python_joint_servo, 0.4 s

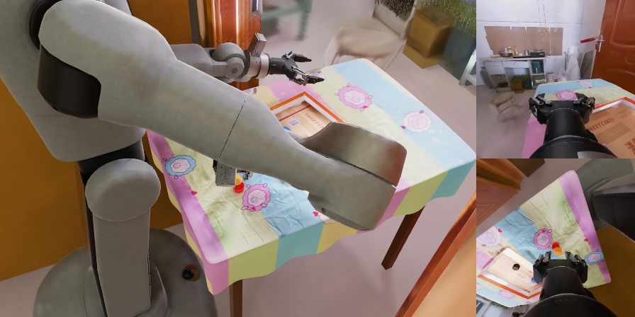R joints 1 52 -95 119 -96 28 -38, 269 -37 51, 20 31 -93, -86 51 -1, 45. L joints 64 -80 -29 -75 -7 5 9, 662 215 102, 95 -16 -27, -17 -99 0, 102. Camera -13 -680 896, 28 61 -74, 91 -41 0
right.servo_j([0.022, 0.911, -1.662, 2.079, -1.668, 0.491, -0.660])
right.gripper.move(0.045)
left.servo_j([1.116, -1.394, -0.508, -1.303, -0.130, 0.085, 0.149])
left.gripper.move(0.102)

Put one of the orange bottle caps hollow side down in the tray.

right.servo_j([-0.001, 0.947, -1.665, 2.019, -1.682, 0.476, -0.640])
right.gripper.move(0.043)
